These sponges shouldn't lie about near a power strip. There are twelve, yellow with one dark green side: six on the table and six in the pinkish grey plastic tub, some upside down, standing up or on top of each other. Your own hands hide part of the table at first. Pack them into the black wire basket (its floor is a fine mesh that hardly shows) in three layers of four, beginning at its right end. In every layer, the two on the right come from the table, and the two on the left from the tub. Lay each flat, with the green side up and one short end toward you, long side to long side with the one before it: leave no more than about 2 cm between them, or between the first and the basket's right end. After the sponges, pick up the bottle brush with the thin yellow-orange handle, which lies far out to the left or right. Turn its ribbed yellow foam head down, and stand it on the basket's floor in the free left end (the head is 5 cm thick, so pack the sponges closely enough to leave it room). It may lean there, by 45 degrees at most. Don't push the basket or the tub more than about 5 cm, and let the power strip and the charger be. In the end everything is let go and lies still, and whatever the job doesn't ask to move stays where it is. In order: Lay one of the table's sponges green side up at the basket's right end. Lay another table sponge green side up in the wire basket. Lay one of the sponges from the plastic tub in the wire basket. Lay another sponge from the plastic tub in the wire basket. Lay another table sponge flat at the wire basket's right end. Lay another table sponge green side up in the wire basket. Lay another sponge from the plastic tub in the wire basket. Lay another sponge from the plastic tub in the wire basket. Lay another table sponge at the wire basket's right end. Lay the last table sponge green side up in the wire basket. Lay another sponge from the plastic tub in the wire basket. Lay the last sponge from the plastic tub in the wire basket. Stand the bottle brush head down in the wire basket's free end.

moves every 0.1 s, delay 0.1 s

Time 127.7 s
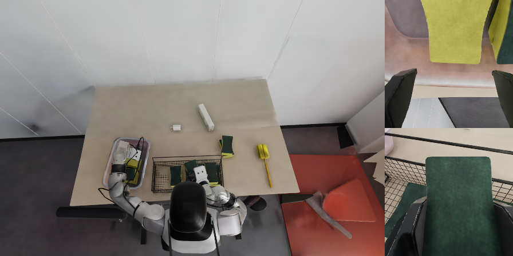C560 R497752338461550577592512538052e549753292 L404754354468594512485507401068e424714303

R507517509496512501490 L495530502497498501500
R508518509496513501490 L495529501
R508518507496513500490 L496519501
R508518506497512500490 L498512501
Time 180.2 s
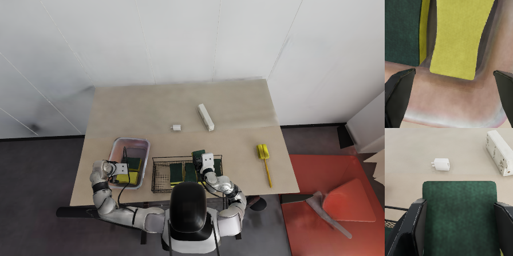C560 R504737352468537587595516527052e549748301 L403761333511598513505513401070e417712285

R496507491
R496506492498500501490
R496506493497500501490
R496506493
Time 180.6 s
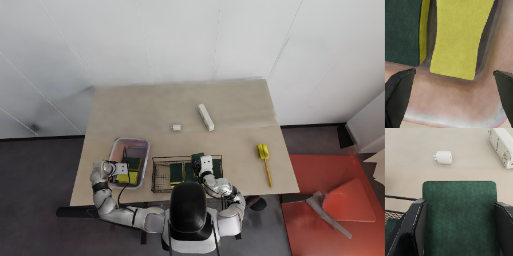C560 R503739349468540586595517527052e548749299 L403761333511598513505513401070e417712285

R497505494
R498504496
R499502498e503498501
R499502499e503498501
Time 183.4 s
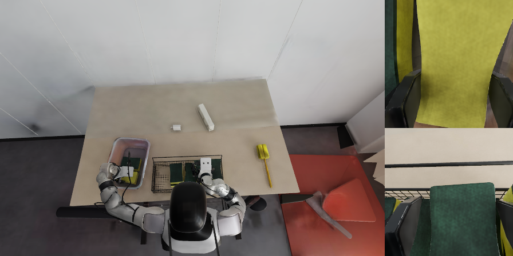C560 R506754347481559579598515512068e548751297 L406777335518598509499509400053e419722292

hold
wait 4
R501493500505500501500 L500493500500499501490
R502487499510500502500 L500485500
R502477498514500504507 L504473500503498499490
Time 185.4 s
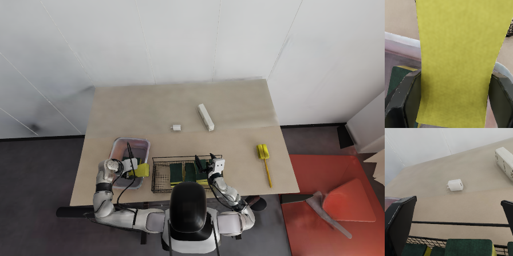C560 R509734351458511590585539535079e557752282 L429752335548586517518510402052e417706282

R506486495508494510500 L533488503498498485490
R504485493509493511500 L534488503498498484490
R500484489509492512500 L537488503497498482490
R501488490507494510500e504498487 L531489503498498485490
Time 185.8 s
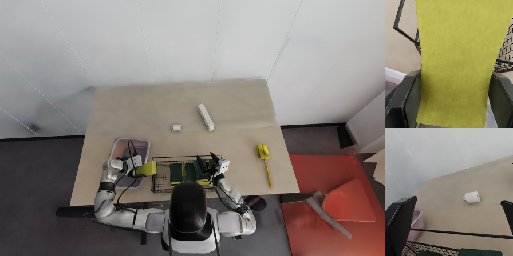C560 R510729349449496586575547547079e558753277 L441749336563576516522502402052e417707282

R497486488507492511500e502499489 L531488502497498485490e500503504
R493485484508490513500 L535486501496498482490
R494491487505492510500 L527490500496499486490
R492490485505492509500 L527491499494500485490
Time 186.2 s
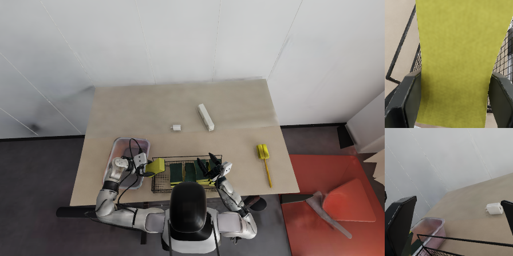C560 R509723345443480580563552558079e558753273 L452745336576564514523494403052e417709284

R488489481506490511500 L531488500494500482490
R484487476506487513500 L537486499492500478490
R481486474507486512500 L535484498492500479490
R481488476506486511500 L533482498492502479490
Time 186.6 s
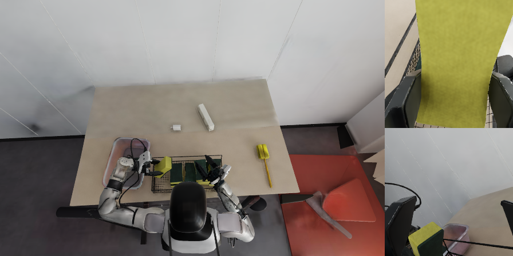C560 R505719339438466571549555568079e555755270 L463742336588547510521481404052e417714286

R481491478505487511500 L531481497491503479490
R488496485502492507500 L529481498490503478490
R494501493500496503500 L526481498490503479490
R498502496e505497499 L524480499490503479490
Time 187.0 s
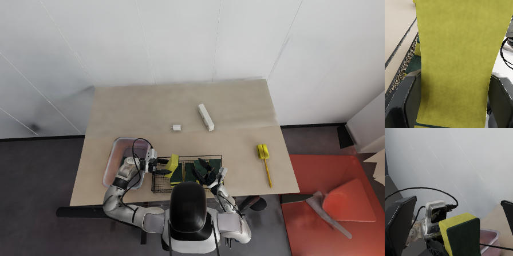C560 R500716333434455561534554577079e552756269 L474736335597524502511466407052e419720290

R499502498e506497499 L522479499490504480490
R499501498 L520479499490504480490
L519479499490505480490
R500501498 L517479499491505481490
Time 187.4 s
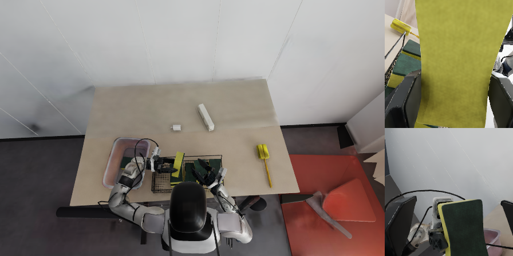C560 R500716333434455560533554577079e553756269 L483730335600496495494452412052e422726295

L515479500492505482490
L509485500494503488490
L507487500495503489490
L507487500496503490490
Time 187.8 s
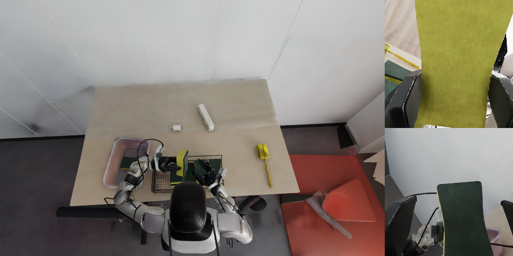C560 R500716332434455560533555577079e554755268 L487725335598480492482446417052e425730298

L508486500496503490490
L505489499497503492490
L505490499497503493490
L505489499497503492490
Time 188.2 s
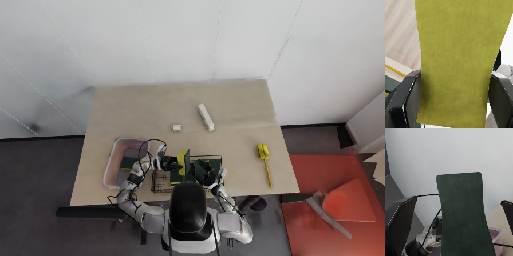C560 R500716332434455560533555577079e554755268 L489723335595470491475444421052e426732299

L505488499497503492490
Re505497503 L505489499497503492490
Re505497503 L503491499499502495490e507508503
L502494499500501497490e505507501
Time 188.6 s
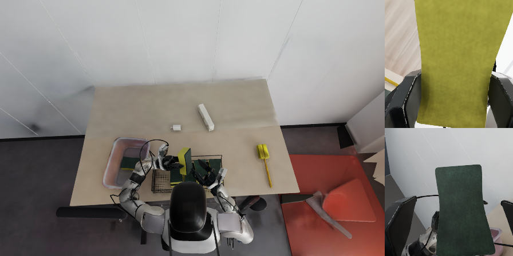C560 R499716332434455560533555577079e554755268 L491721335592463489469443424052e428734300

L500495500
L499497500
L500497500
L500496499
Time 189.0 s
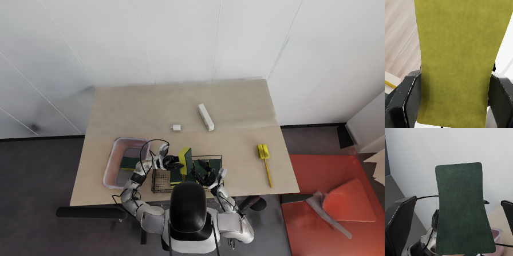C560 R500716332434455560533555577079e555755269 L491720335592462489468444424052e429735301

L500497499
L500498499
hold
hold
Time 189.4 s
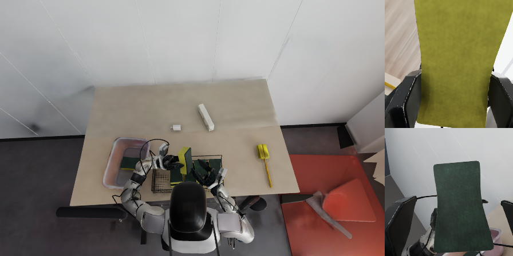C560 R500716332434455560533555577079e555755271 L491719335592462489468444423052e429735301

hold
R495497506501499498500
R491494511501498496500
R485494514500497496500
R484496514499498497500
R488498510
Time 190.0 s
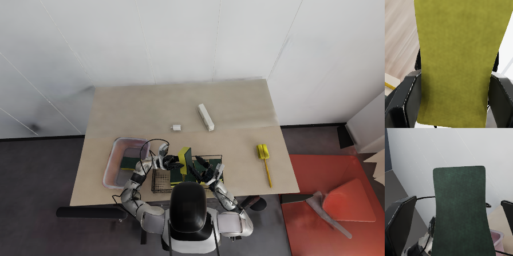C560 R496713335431456557532552579079e554755277 L491719335592462489468444423052e429735301

R490499508
R491498508
R491497507
R493498506
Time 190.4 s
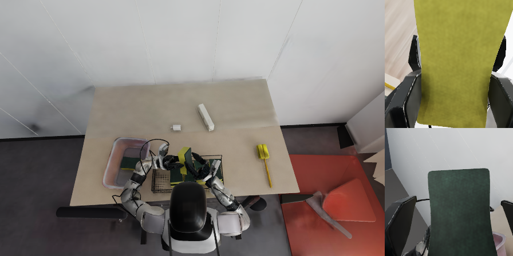C560 R492712338430457557532553579079e552755282 L491719335592462489468444423052e429735301

R494497505
R494497505
R493497505
R493497506499500499500
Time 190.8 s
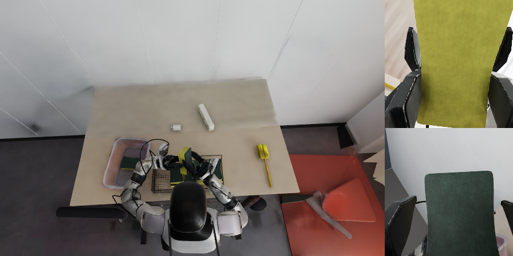C560 R490711340430458557532553578079e550755285 L491719335592462489468444423051e429735301

R496498504500500499460
R498499502500500499460
R499499501500500500470
R500499500500500500484
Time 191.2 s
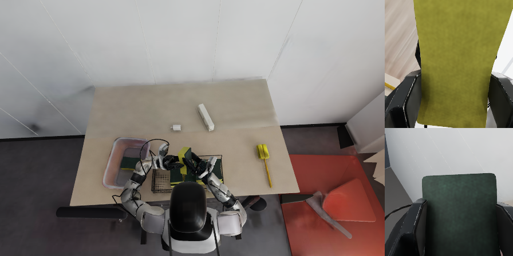C560 R489711341430458557533553578051e549755287 L491719335592462489468444423051e429735301

R500499500500500500484
R500499500500500500484
L500500500500500500522
L500500500500500500522
